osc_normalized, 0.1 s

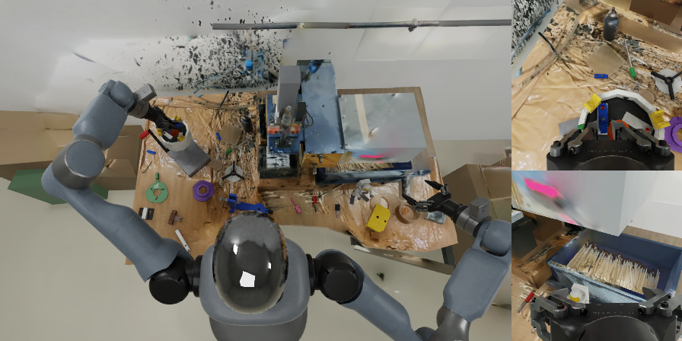R 294 -572 282, 70 40 -60, 49 -87 -2, 103. L 589 330 239, 15 -35 -93, -89 -45 2, 20. Camera -16 -15 1283, 36 1 -93, -1 -100 -1

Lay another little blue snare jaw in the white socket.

[0.000, 0.000, 0.000, 0.000, 0.000, 0.000, -1.00, 0.007, 0.003, 0.034, -0.004, -0.006, 0.007, 0.62]
